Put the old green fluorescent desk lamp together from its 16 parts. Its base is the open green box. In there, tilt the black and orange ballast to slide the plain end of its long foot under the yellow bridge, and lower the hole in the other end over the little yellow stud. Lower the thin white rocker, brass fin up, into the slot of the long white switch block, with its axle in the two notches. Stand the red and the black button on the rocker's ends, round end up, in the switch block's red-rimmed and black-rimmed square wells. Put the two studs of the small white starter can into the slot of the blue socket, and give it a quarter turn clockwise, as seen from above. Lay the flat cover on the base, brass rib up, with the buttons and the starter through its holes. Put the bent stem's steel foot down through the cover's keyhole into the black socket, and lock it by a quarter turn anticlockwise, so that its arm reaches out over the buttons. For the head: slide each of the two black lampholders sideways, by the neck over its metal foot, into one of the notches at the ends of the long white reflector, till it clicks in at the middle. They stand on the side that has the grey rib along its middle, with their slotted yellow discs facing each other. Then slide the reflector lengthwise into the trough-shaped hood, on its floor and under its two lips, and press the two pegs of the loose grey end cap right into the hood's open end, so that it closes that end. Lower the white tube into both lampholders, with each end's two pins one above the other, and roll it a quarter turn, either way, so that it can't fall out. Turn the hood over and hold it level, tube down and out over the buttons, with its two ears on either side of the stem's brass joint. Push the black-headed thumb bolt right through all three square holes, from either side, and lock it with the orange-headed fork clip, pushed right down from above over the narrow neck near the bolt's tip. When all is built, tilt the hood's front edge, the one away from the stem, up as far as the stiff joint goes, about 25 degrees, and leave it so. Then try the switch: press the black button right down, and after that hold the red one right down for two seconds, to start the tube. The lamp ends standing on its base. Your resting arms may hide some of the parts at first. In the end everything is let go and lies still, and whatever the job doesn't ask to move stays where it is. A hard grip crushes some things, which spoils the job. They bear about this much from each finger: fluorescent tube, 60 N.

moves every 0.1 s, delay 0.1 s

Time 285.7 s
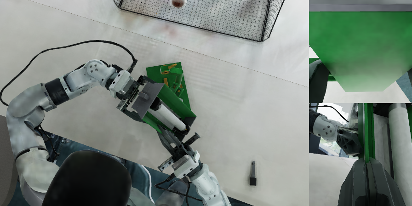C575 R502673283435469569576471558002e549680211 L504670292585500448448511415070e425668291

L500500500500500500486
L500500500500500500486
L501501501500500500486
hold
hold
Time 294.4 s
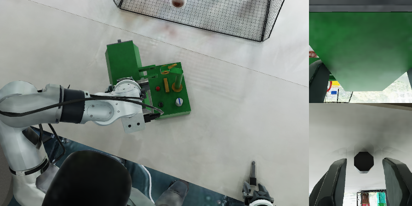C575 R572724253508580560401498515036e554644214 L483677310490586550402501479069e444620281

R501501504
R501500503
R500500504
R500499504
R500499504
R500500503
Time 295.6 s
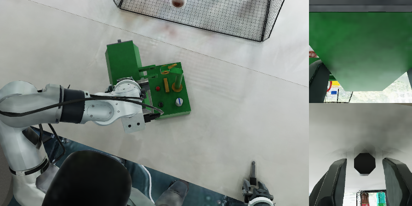C575 R572724254508579561401499514020e555645214 L483677310490586550402501479069e444620281

R500500500501500500484
R499500498500500500491
R499500498499500500491
R499501498499500500491
hold
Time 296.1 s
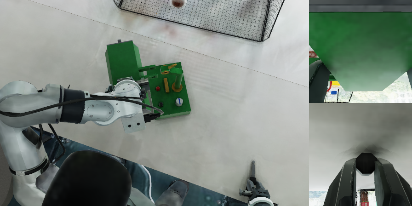C575 R572724254508579561401499514017e555645214 L483677310490586550402501479069e444620281

hold
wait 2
R500498500
R500497500
R500496500
R500496500
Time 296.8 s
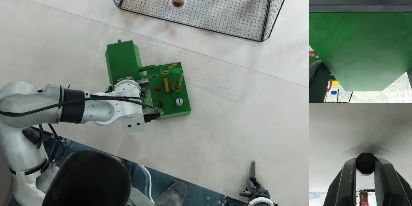C575 R572724254508579561401500514017e554643214 L483677310490586550402501479069e444620281

R499490500
R499485500
R486475509501499516490
R471469518502496532490
R457463529502496540490
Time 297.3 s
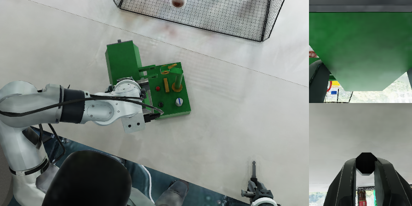C575 R566714257489579560403479510017e552638215 L483677310490586550402501479069e444620281

R450460535503496540490
R445459537502497537490
R442459539502496536490
R441458540502496534490
R441457541503495533490
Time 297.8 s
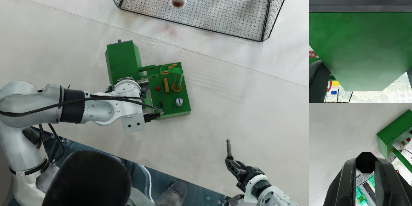C575 R545700270451564559424436507017e552637217 L483677310490586550402501479069e444620281

R443457541503496533490
R444456542503496533490
R445455542503495535490
R445454542503495536490
R455459537503495535490
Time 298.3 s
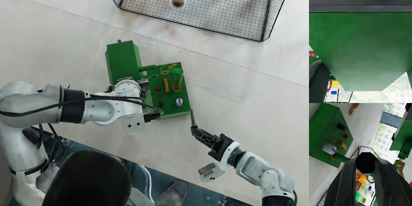C575 R520686288423531556464407502017e557652223 L483677310490586550402501479069e444620281

R464464533503496534490
R479475523502498526490
R487479517502498520490
R494483509503499511490
R496484505504499507490
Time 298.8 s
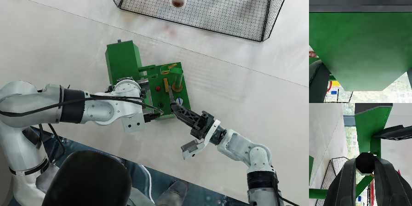C575 R510680298416505554496400503017e557664232 L483677310490586550402501479069e444620281

R497484502504499504490
R497484502504499504490
R497485502504499504490
R498485502504499503490
R498487502504499503490
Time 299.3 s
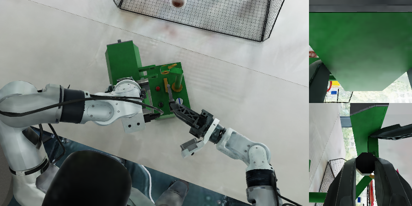C575 R510678298416503553498400502017e556665233 L483677310490586550402501479069e444620281

R498490502503500502490
R499495501
R499498500
hold
hold
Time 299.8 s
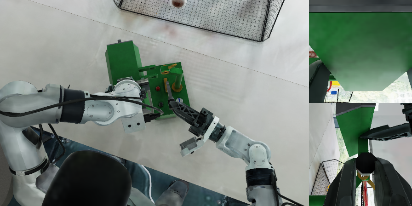C575 R509676298415500553500400500017e556665234 L483677310490586550402501479069e445620281

hold
L502500500
L503500500
L504500500
L505501500
L505501500
L505501500
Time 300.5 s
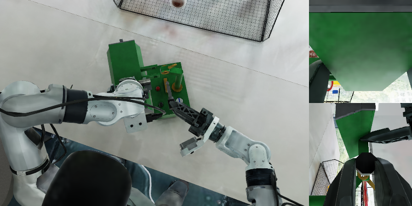C575 R509676298415500553500400500017e556665234 L485677310490586550402501479069e446620281

L503501500
L503501500
L502501500
L502501499
L503501499e504497497
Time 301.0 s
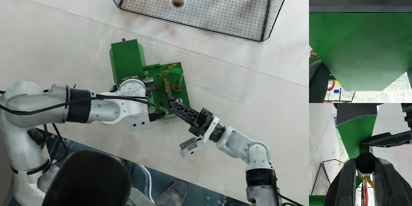C575 R509676298415500553500400500017e556665233 L486677311491586550402502479069e447620280

L504501499e505498497
L503501501
L503501502
L503501501
L503501501
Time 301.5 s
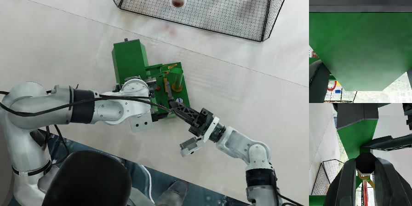C575 R509676298415500553500400500018e556665233 L488677311491586550402501479069e449620280

L502501500
hold
hold
hold
hold
hold
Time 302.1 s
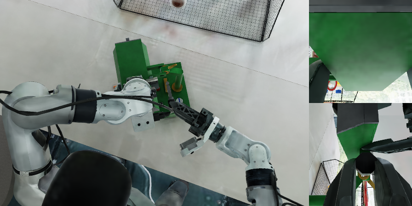C575 R509676298415500553500400500018e556665233 L488677311491586550402501479069e450620280

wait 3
L501501501501500500490
L503500501
L505500501
L505499502
L506499502501499500490
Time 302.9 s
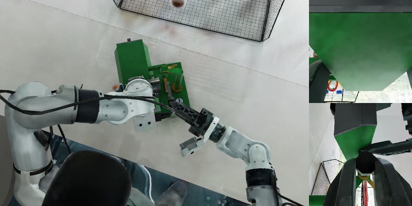C575 R509676298415500553500400500018e556665233 L490677311490586550402501479069e451620280

L505500502
L504500501
hold
hold
hold
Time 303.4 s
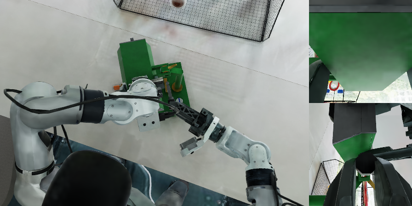C575 R509676298415500553500400500018e556665234 L491678311490586551402501479069e453621280

hold
R500499502
R499499504 L500499500501499501490
R499500506500499500490
R499500507
R499501507
R499502506
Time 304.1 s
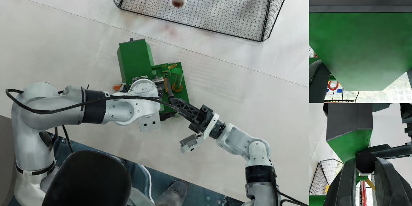C575 R509675301415499553500400499018e556665236 L491678311489585551402500478069e453621280

R498502506500499500490
R499502506
R499502504
R499501503
R498500502
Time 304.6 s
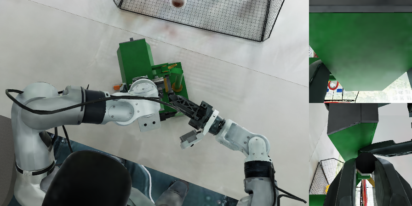C575 R509676303415499553500400499018e555666238 L491677311489585551402501478069e453621280

R498500502
R498500502
R498500503
R498500504 Le501496496
R498500504 Le501496496
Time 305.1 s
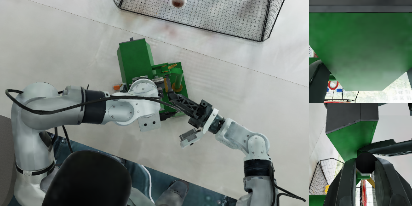C575 R509676304415499553500400498018e555666239 L491677311488585552403500478069e453620280

R498501504
R499501504
R499501505
R499501505
R498501504
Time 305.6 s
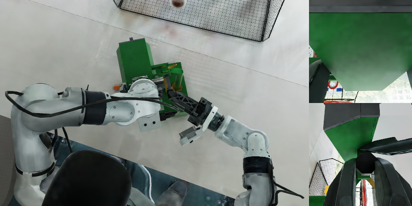C575 R509676305415499552501400499018e554667240 L491677311489585551402500478069e454620279

R498500504
R498500505
R499500505
R499500505
R499500505
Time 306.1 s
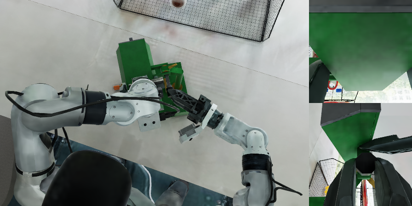C575 R508676306415499552500400499018e554667242 L491677311489585551403500478069e454620279

R499500504
R499500502
hold
hold
hold
hold
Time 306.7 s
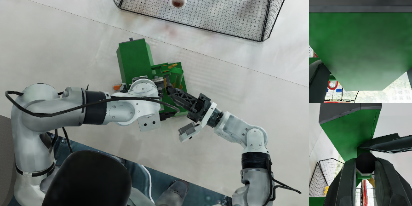C575 R508676307415499552500400499018e554667243 L491677311489585551403500478069e454620279

hold
hold
R500499501
R499499502 L501499501499501500490
R499499502499500501490
R499500502
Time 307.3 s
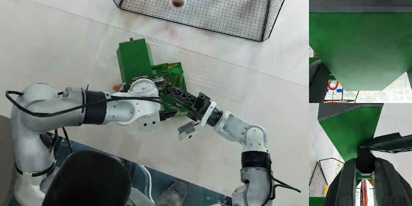C575 R508676308415500552500400499018e553667243 L491677311488585551402500478069e454620279

R499500503
R499500503
R500500503
R500500503
R499500503
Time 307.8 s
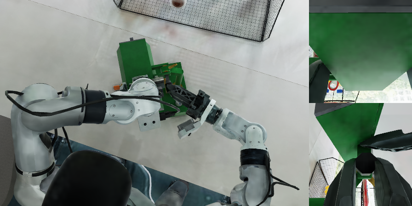C575 R508676309415499553500400500018e553667245 L491677312489586551402500478069e454620279

R499500503
R499500504
R499500504
R499500504
R499500504
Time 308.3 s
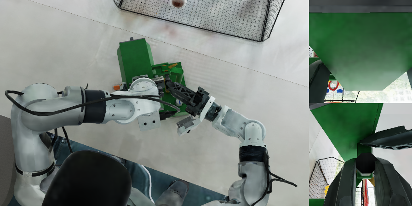C575 R507676311415499553501400500018e552667247 L491677312489586551402500478069e454620279

R499500505
R499500505
R499500504
R499500504
R499500504
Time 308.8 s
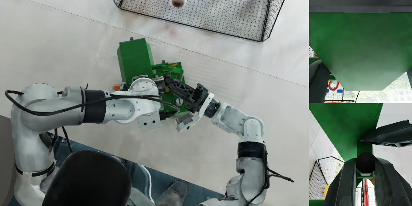C575 R507676313415500552501400500018e551667249 L491677312489586551402500478069e454620279

R499500505
R499500504
R499500502
R499500502 L501501498
hold
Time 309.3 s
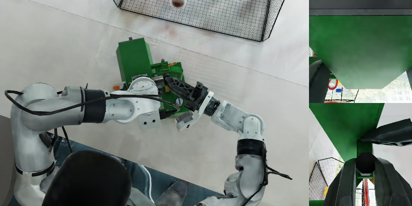C575 R507676314414500552501400500018e550667250 L491677312488585551403500477069e454620279

hold
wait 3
R500500501500500500514 L500500500500500500514
R500500501500500500508 L499499501500499500514
L498498502501498500510
R500501497 L496499502
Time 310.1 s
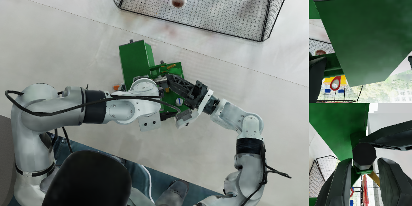C575 R507675315415499553501400500025e550667250 L492677311490585551402501480081e454620279

R503501496 L496500502500497501500
R507501495 L496500502
R514501491 L496497501
R519501489 L497495500
R517500490 L498495499
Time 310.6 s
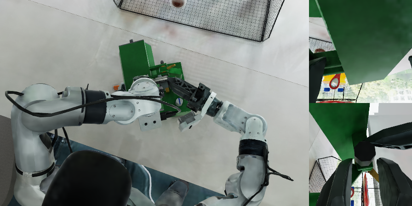C575 R511676312415500552500400500025e551666249 L492676311489585551402500478081e454619278

R510500494 L499491498
R505500497 L499489497
R503501499 L499488497
R502501499 L499493498
R502501499 L499494499e501494492
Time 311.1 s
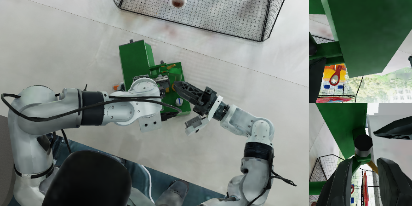C575 R512675311414500552500400500025e551666248 L492672310489585551402500478081e453618277

R502500499 L499493498e501494491
L498493499
L498495499
L498494500
L498496500
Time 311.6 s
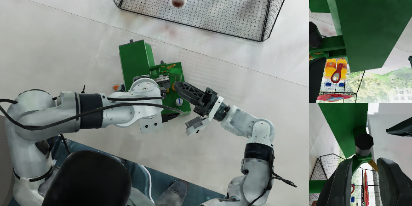C575 R512676311415500552500400500025e552666248 L492669309489585551402500478081e453616275

L498498501
L498499501
L498500501
L498500501
L498499501
L498499501
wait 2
